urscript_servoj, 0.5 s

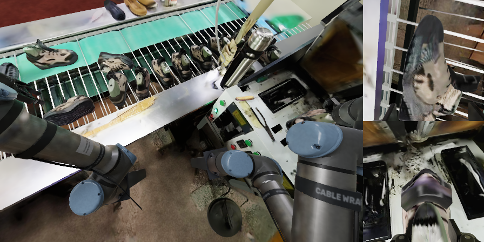R joints -110 -39 -127 -82 52 57, 104 -661 384, 7 -67 -74, -100 -9 -1, 46. L joints -43 -113 -89 -83 82 -75, 501 599 135, -8 -29 -95, 83 51 -23, 88. Camera 65 -7 757, 30 -16 -94, -19 -98 10
servoj([-1.9284, -0.6758, -2.2157, -1.4389, 0.9140, 0.9964]) # right
rq_move(122) # right
servoj([-0.7469, -1.9797, -1.5582, -1.4486, 1.4268, -1.3053]) # left
rq_move(0) # left

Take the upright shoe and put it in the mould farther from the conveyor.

servoj([-3.0337, -1.1146, -2.2528, -0.5241, 1.6676, -0.0927]) # right
rq_move(236) # right
servoj([-0.7461, -1.9800, -1.5607, -1.4416, 1.4269, -1.3126]) # left
